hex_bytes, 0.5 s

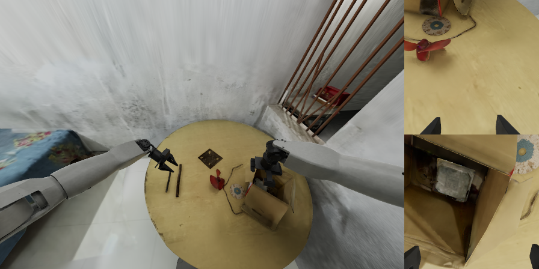R 325 555 319, 15 98 10, -95 12 28, 89. L -159 582 357, 79 53 -32, -38 -1 -93, 43. Base. Camera 817, 0 67 74, 100 0 0

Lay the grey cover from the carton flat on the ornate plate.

6594CB88D72D95FAD7001800800800800800800843800800800
